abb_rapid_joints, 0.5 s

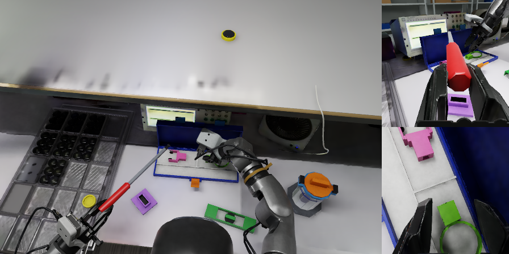R joints -80 -24 58 46 29 33 46, 416 -9 57, 34 47 -81, 92 -36 17, 41. L joints 67 72 18 -18 -74 -53 -41, 181 237 152, 84 -54 7, -54 -84 -3, 18. Camera -23 10 820, 57 5 -82, 10 -99 1
T_ROB_R: MoveAbsJ [-79.6,-23.8,57.8,45.8,28.9,33.2,45.6], vmax, fine, tool0;
T_ROB_R: g_MoveTo 41.5;
T_ROB_L: MoveAbsJ [67.0,71.7,18.2,-17.8,-74.2,-53.3,-41.1], vmax, fine, tool0;
T_ROB_L: g_MoveTo 17.9;

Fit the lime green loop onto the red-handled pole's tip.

T_ROB_R: MoveAbsJ [-77.8,-18.2,59.2,57.4,26.8,24.9,45.6], vmax, fine, tool0;
T_ROB_R: g_MoveTo 30.4;
T_ROB_L: g_MoveTo 0.0;
